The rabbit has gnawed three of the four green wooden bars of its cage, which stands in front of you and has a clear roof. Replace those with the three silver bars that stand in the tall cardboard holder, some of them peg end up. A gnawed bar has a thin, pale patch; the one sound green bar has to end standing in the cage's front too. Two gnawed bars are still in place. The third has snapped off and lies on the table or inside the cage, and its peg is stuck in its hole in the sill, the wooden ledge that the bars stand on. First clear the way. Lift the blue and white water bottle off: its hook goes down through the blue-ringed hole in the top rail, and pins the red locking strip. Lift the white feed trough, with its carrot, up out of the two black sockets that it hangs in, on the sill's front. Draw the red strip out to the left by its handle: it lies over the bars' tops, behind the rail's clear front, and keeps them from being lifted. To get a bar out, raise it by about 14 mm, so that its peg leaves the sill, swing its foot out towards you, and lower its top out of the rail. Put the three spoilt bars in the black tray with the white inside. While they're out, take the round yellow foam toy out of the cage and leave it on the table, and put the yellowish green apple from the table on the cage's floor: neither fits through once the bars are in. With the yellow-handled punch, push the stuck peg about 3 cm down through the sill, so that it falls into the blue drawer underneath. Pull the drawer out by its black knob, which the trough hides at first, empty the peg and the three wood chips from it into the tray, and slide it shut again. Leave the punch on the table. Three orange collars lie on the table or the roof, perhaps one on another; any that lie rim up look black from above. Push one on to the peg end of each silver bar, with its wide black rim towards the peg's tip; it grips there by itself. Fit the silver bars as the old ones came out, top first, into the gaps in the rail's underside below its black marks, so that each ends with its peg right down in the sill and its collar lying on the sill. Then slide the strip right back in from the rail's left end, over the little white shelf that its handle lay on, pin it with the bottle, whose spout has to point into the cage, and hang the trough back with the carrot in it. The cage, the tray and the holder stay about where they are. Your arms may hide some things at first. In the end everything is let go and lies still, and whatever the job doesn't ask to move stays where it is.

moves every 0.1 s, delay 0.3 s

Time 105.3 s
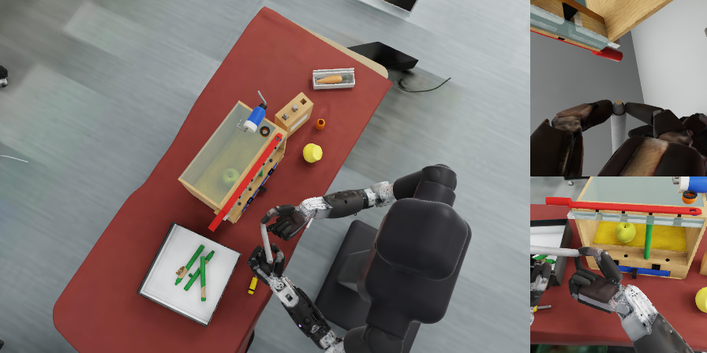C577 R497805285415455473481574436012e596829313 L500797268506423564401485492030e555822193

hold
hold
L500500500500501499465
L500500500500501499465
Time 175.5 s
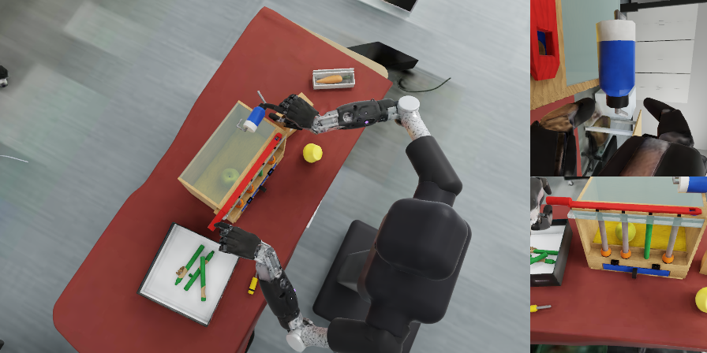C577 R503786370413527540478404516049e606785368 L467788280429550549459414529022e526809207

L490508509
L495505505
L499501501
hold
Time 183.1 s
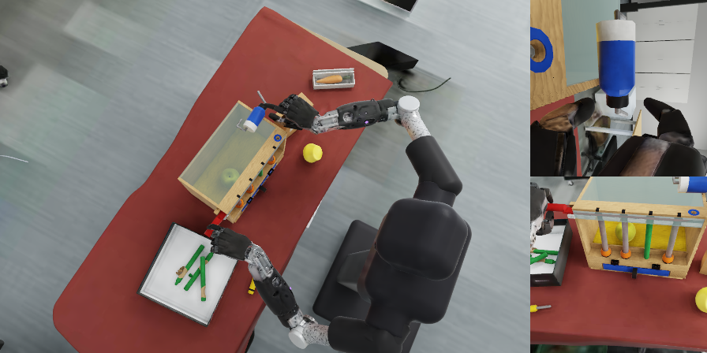C577 R503786370413527540478404516050e606785368 L461796281429550549460414530017e528810209

L503499506
L501499502
hold
hold
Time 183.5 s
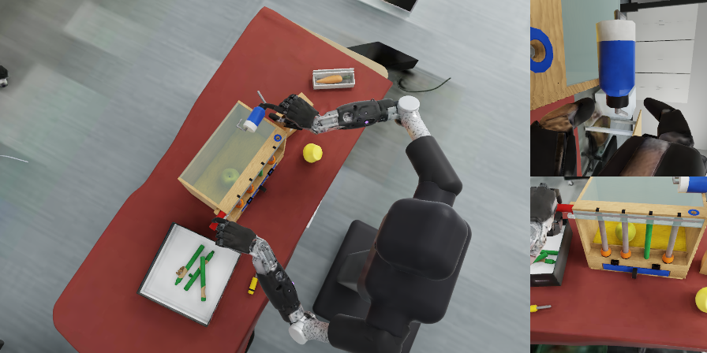C577 R503786370413527540478404516050e606785368 L463796285429551549460414530017e528811211

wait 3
R495503502500500500493
R489505504500501500493
R486505505
R486504505
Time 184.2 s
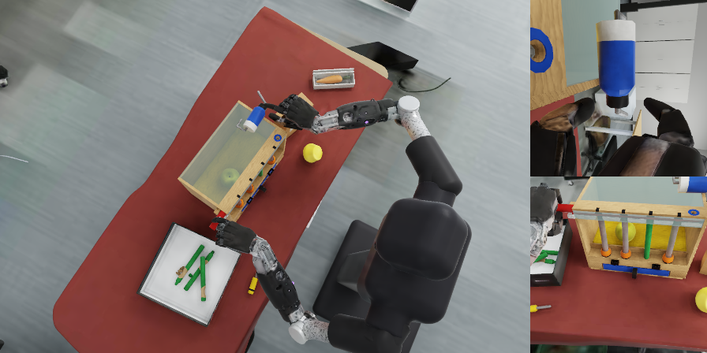C577 R502787370413527540478404516050e606785368 L463796285429551549459414530017e528811211

R492502503
R498500500
hold
hold
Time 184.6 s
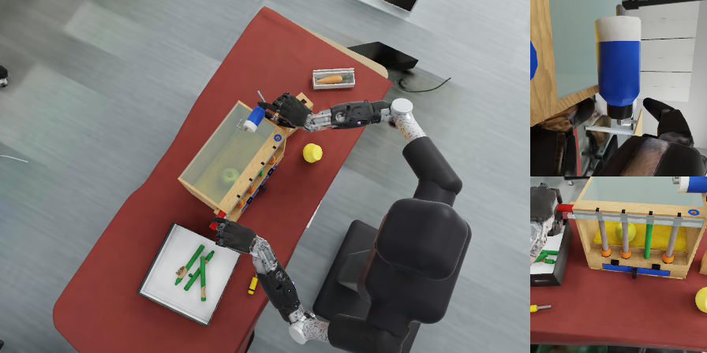C577 R498789372413527541478404516049e601787367 L463796285429551549459414530017e528811211

R500500499500500500460 L500500500500501500530
R500500499500500500460 L500500500500500500530
R500501499500499499480 L500500500500500500516
R500500500500500499480 L499501498500499500505
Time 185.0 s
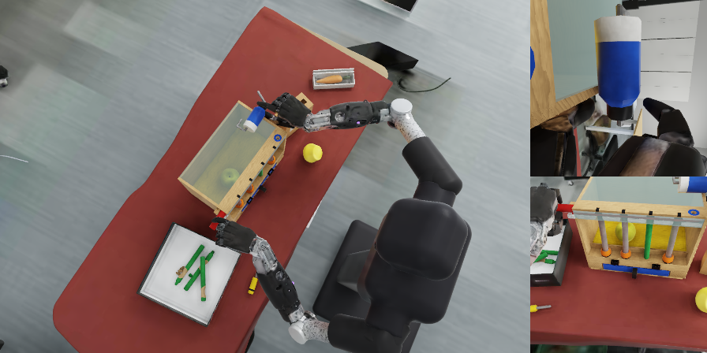C577 R497788373413527541478404516038e601787367 L464796285429551549459414530018e528811211

R500491500500500500480 L506495492
R501482500 L513489486
R519481501490499509490 L515489474504499498500
R537486501480499517490 L515491465509498495500
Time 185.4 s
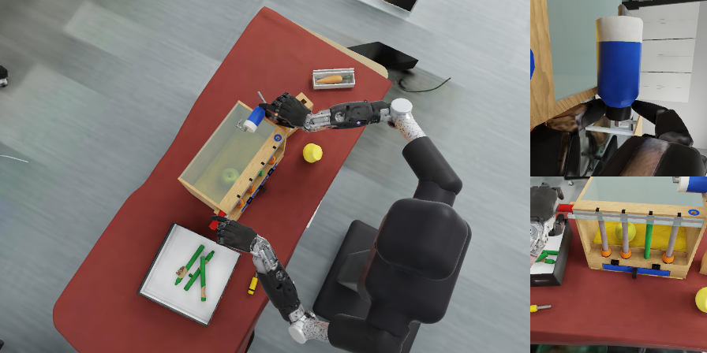C577 R497788372413527541477404516026e602787367 L465795286430551550460414530034e529811211

R544500495476499518490 L512497450518497489500
R545505488475498519490 L510502440525497485500
R541514479473498519490e535548473 L508505435526495484500
R536518473472498518490e529553463 L509504436526495484500
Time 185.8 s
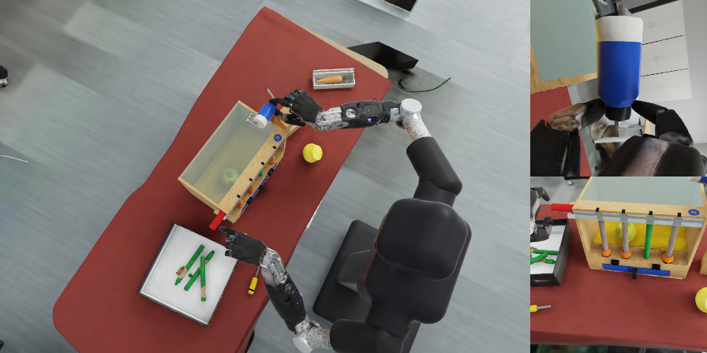C577 R507782372409520535493406534026e610790366 L472790275433549556454413520034e534814203

R529523466471498517490 L509504436527496484500
R523526463471499517490 L509503435527495484500
R515528461470500516490 L510504435527495483500
R509529461469501515490e501544425 L510503436526496484500
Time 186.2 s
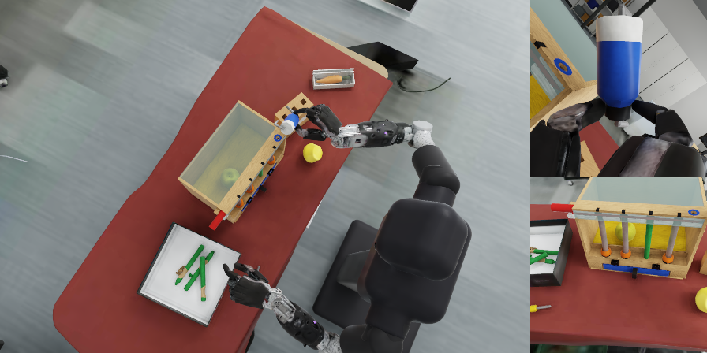C577 R523787362404505527515428568026e623809354 L476790251442537572435426486034e551821195

R500528465469502514490e492537418 L505503462514497491500
R495527471469503514490 L501503487502497497500
R485521487478502510490 L500501497
R477516500485501506490e473506464 L500501497
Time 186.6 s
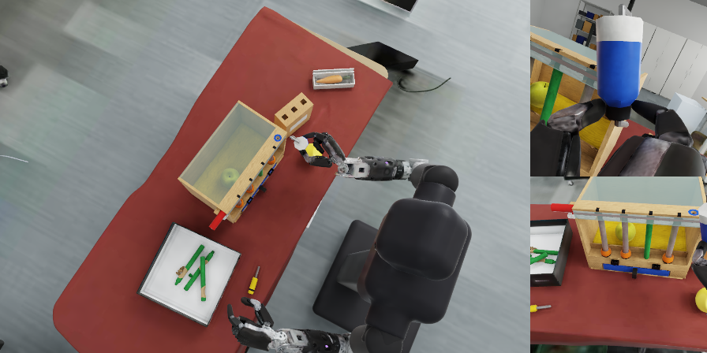C577 R528798346404494528528469591026e625826330 L480790227445521581422453460034e565824195

R476508510493501503490e470504474 L500501497e501497491
R478505514 L499502497e501497490
R488501510 L499502497
R496499502 L499502497
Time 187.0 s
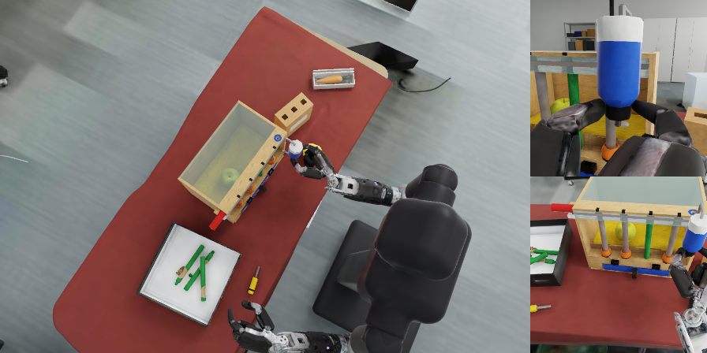C577 R521807342406490532533500595026e617832310 L481790226445520581421454458034e566825195

L499501497
L499501497
L499501497
L499501497
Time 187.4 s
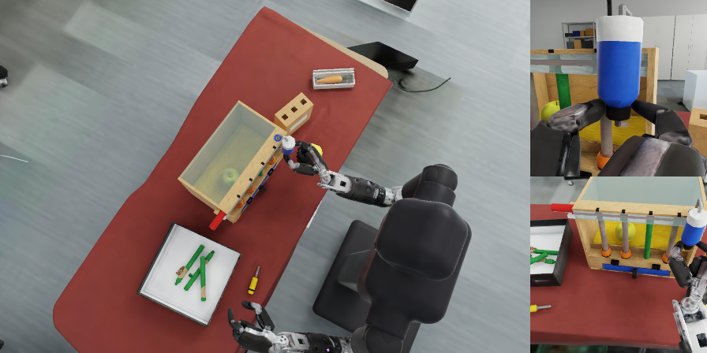C577 R517807344406490533533501594026e612832309 L481790226445521581421454458034e566824193

L499501497
L499502498
L500501498
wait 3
R499501501
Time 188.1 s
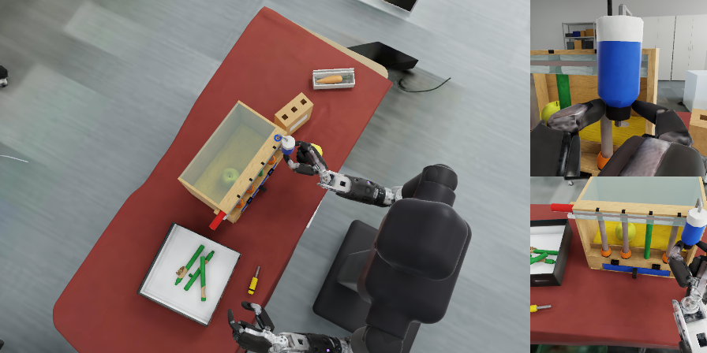C577 R517807344406490533533501594026e612832309 L481791225445521580422454458034e566824193

R498502501501499501490
R497503501
R498503502502499500490e496500490
R499504501e497500487
R500506501
R501507501
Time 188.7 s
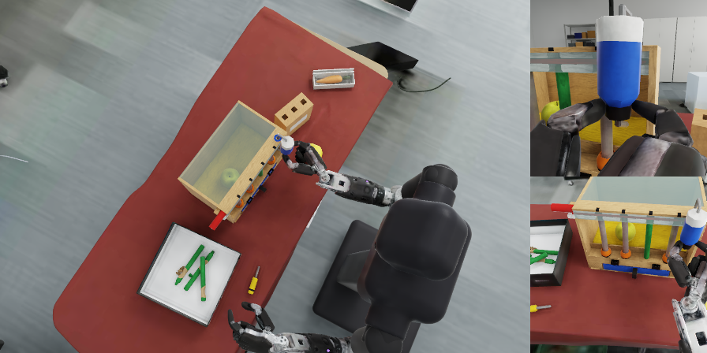C577 R516808345406489531532500595026e611832309 L481791225444521580422454458034e566824193

R501506500
R501507500
R501507500e499500491
R501505500e499500491
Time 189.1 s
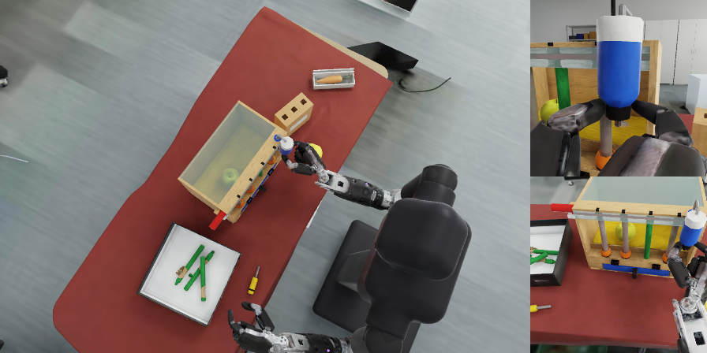C577 R516810345406488531531500595026e610832306 L481791225444521580422454458034e566824193

R500503500
hold
hold
hold
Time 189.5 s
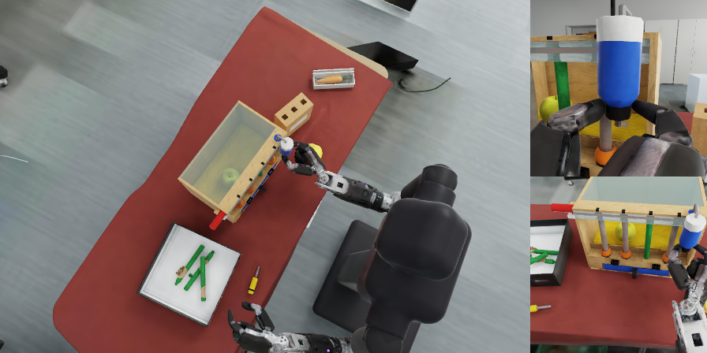C577 R516811345406488531531500595026e610832304 L481791225444521580422454458035e566824193

hold
R500503500
R500506501501500500490
R500508501
R500508501502500499490
R501507501
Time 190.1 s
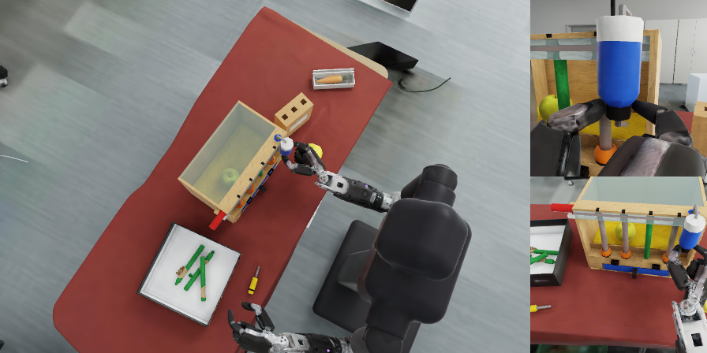C577 R516812345406488531531500595026e610832304 L481791225444521580422454458035e566824193

R501506501e500500494
R501503500e499500494
hold
hold
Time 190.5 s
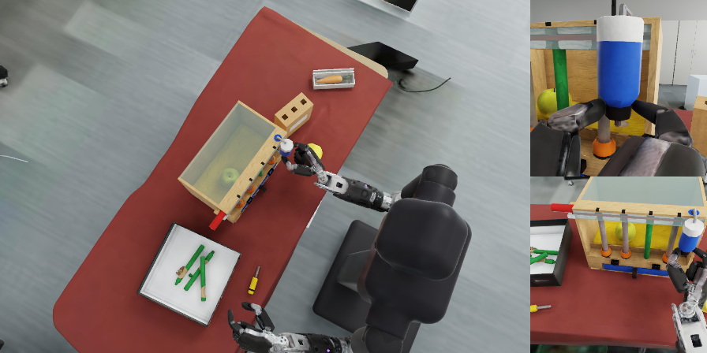C577 R516815345406488531531498595026e611832304 L481791225444521580422454458035e566824193

hold
R500500500500500500522
R500500500500500500522
R500500500500500500517
R500500500500500500506
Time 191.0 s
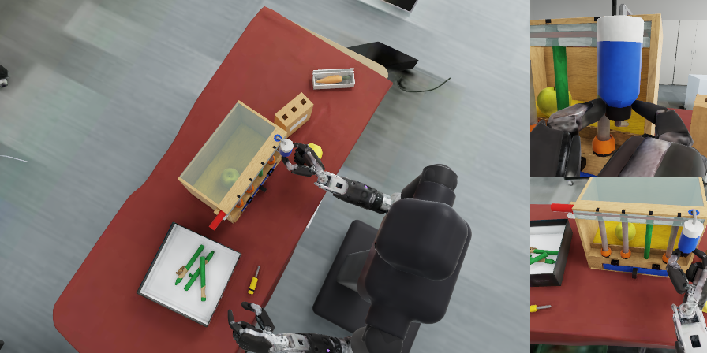C577 R516815345406488531531498595026e610832303 L481791225444521580422454458035e566824193

R509501496
R518502492
R527502496501500497500
R531501501501500494500
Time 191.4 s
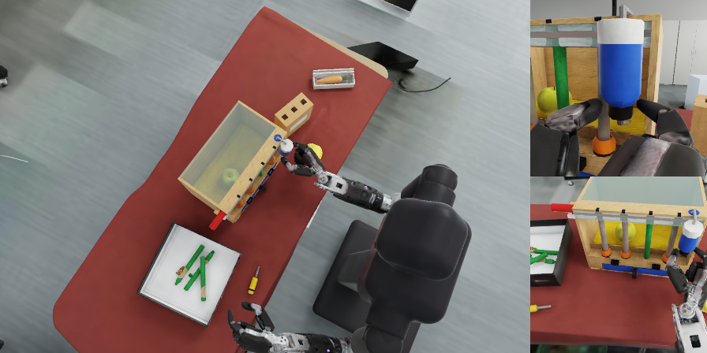C577 R516815345406488531531498595035e612832303 L481791225444521580422454458035e566824193

R532499523503499485500
R531497542504499478500
R531496551506500477500
R529498550505499478500
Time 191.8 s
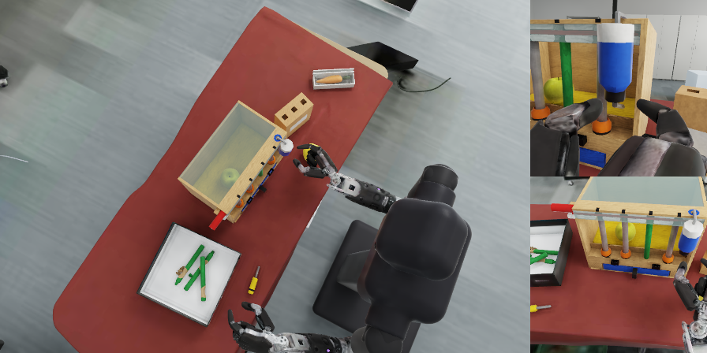C577 R527816345405496530530494595035e622831302 L481791225444521580422454458035e566824193

R528500551505499479500
R526501552505499479500
R525504553505500479500
R524505553505500480500e512479537
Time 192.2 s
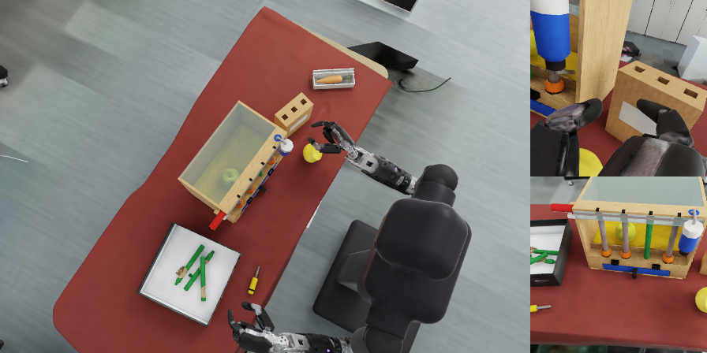C577 R540816365408526528523479595035e632828318 L481791225444521580422454458035e566824193

R523507553504499481500e509478535
R521507554504500482500
R520508554505500482500
R520509553505500483500
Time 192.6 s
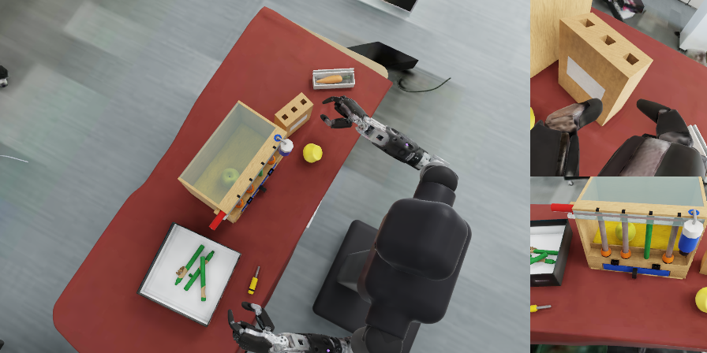C577 R550818387419551529513468594035e639820335 L481791225444521580422454458035e566824193

R520511553504500484500
R520512553504500484500
R516517545503500487500
R512522537502501490500
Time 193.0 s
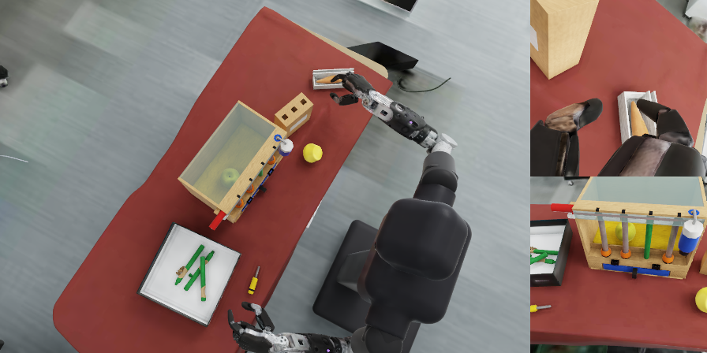C577 R559823409435568532503460592035e640809348 L481791225444521580422454458035e566824193

R505526520501501494500
R499526508
R497516501
R498504500
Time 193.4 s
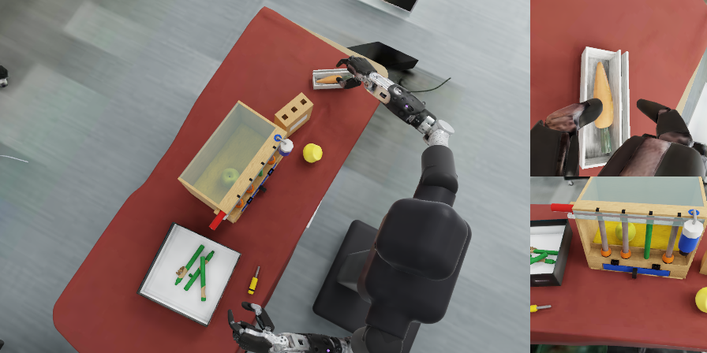C577 R565831426448578535496456590035e636803356 L481791225444521580422454458035e566824193

hold
hold
hold
R500499501500500500540
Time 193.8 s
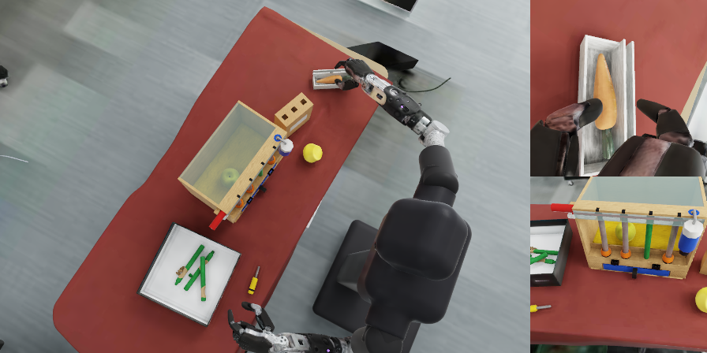C577 R565837427448578535495456590035e633804356 L481791225444521580422454458035e566824193

R500499501500500500540
R500499500500500500526
R500501499500500500512
R500501499500500500506
hold
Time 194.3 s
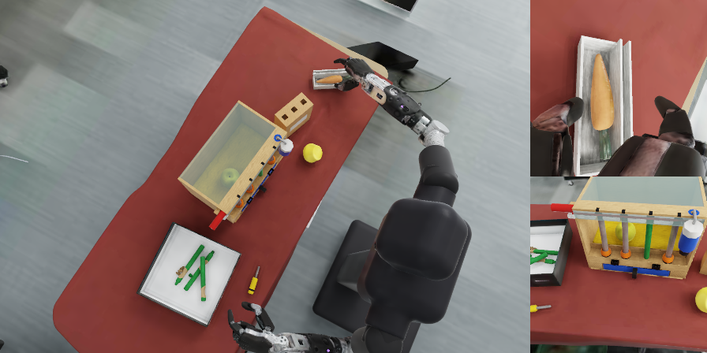C577 R565836427448578536496456590074e633804356 L481791225444521580422454458035e566824193

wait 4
R500505500
R499510500
R498511500
R498510500
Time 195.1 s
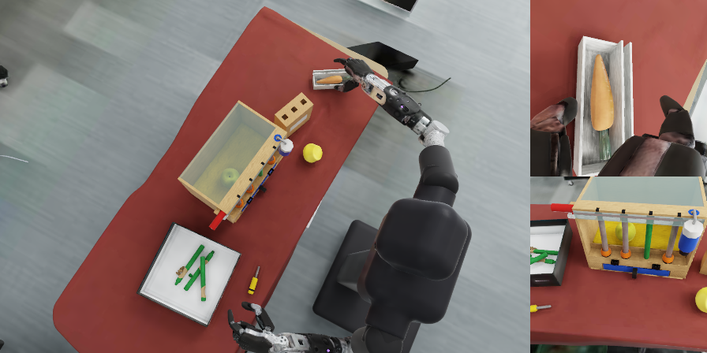C577 R565837427448578536496456590080e633804356 L481791225444521580422454458035e566824193

R498510500
R498510500
R498505501
hold
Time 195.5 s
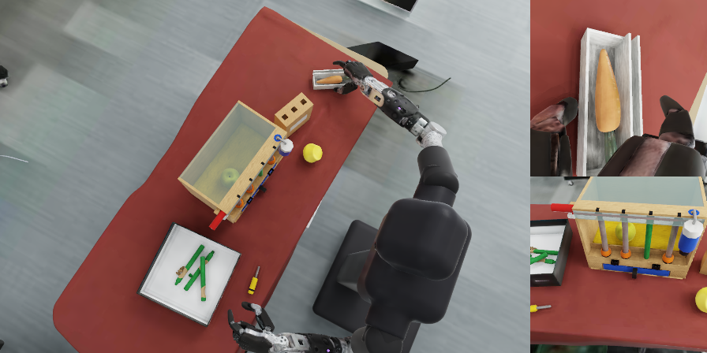C577 R565841427448578536496456590080e631806356 L481791225444521580422454458035e566824193

R499502499
R499502499
R499502499
R499502499
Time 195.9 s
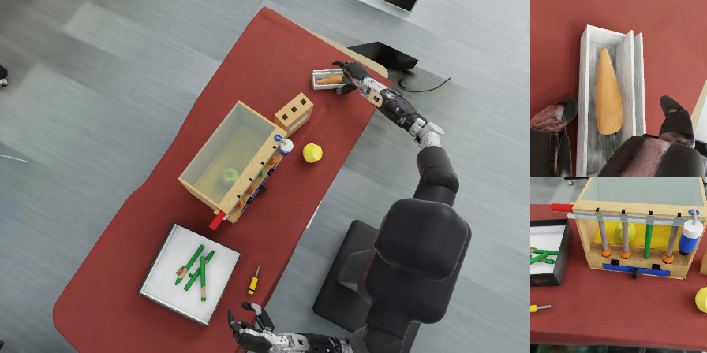C577 R564843428448578536496456589080e630806356 L481791225444521580422454458035e566824193

R499502499
R499502499
R499502499
R499502499
R499502499
R499502499
R499502499
R499502499499499500460
R499502499499499500460
R499500499500500500460
R500500499500500500460
R500500500500500500460
R500500500500500500460
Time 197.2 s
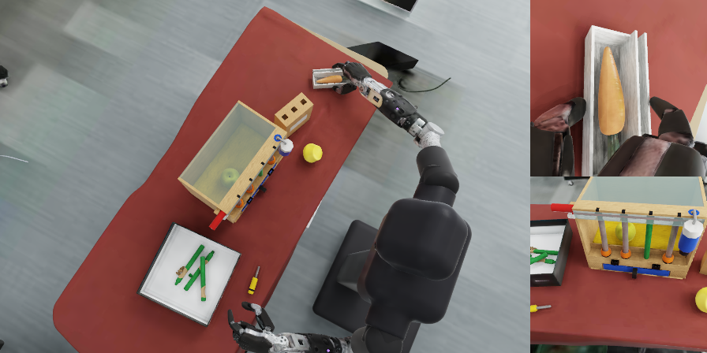C577 R564843427448578536495456590063e630806356 L481791225444521580422454458035e566824193

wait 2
R500492500
R500483500
R502474492500497500490
R504470483500494500490
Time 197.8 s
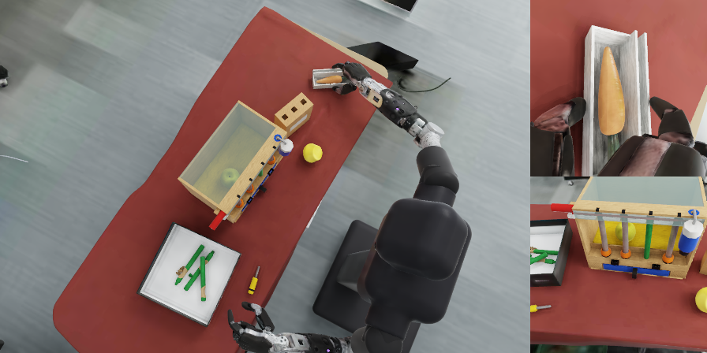C577 R564843427448578535495456590063e631806355 L481791225444521580422454458035e566824193

R506470467500489500490
R507471454500485499490
R505476448500484499490
R502478447501484499490
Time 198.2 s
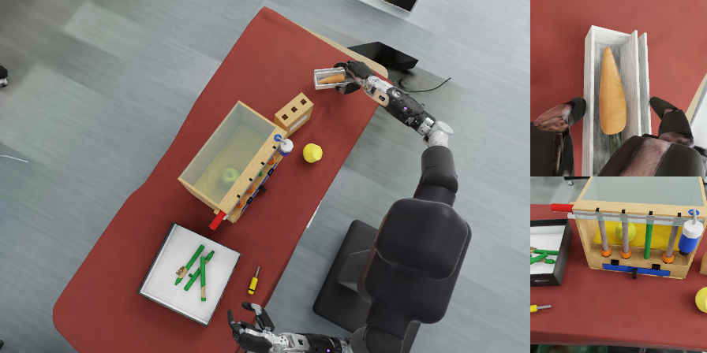C577 R565833421446578532489456589063e638803355 L481791225444521580422454458035e566824193

R498483445500484499490
R495486444500484499490
R490490443500485500490
R487494444500487500490
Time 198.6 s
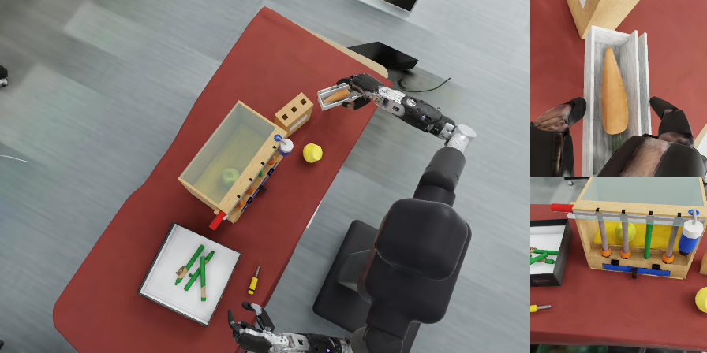C577 R566823399441579519469457584063e651798350 L481791225444521580422454458035e566824193

R483498444499488499490
R480500445499488499490
R475501446500488500490
R472503448500489501490e479515507
